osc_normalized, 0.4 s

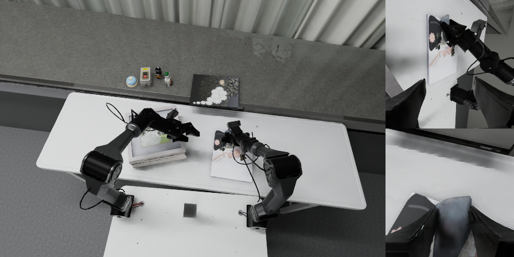R 387 -180 30, 66 19 -73, 28 -96 0, 39. L 276 19 191, 3 -79 -62, 2 -62 79, 69. Camera -110 6 1001, 46 1 -89, 7 -100 2

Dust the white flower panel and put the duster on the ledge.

[-0.260, 0.013, -0.027, -0.005, 0.006, 0.071, 1.00, 0.000, 0.000, 0.000, 0.000, 0.000, 0.000, -0.40]
